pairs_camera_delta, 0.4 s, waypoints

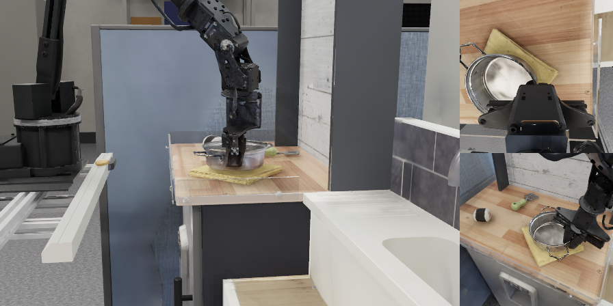R 6 8 725, 0 93 37, -2 37 -93, 6. Camera 178, 0 -98 -19

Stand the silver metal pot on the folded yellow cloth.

position x=+0 y=+2 z=+0 rotation rx=+0.1 ry=-0.5 rz=+0.5 grip=+16
